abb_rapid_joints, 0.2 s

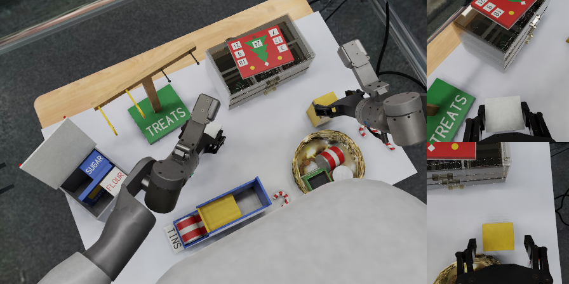R joints 20 79 -77 -108 91 3 -30, 312 -366 117, 50 -2 -86, -3 -100 1, 72. L joints -26 23 72 -88 -43 31 13, 382 -81 107, 44 -54 -71, -78 -63 -1, 52. Camera 123 31 1012, 24 -12 -96, -44 -90 0
T_ROB_R: MoveAbsJ [19.6,79.3,-77.2,-108.5,90.8,3.3,-29.8], vmax, fine, tool0;
T_ROB_R: g_MoveTo 71.9;
T_ROB_L: MoveAbsJ [-26.1,22.8,72.2,-87.9,-42.8,31.4,13.1], vmax, fine, tool0;
T_ROB_L: g_MoveTo 51.9;

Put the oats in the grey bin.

T_ROB_R: MoveAbsJ [19.5,78.2,-77.3,-107.5,90.6,3.1,-29.8], vmax, fine, tool0;
T_ROB_R: g_MoveTo 72.1;
T_ROB_L: MoveAbsJ [-25.3,24.2,70.0,-94.3,-45.0,35.3,16.4], vmax, fine, tool0;
T_ROB_L: g_MoveTo 11.2;
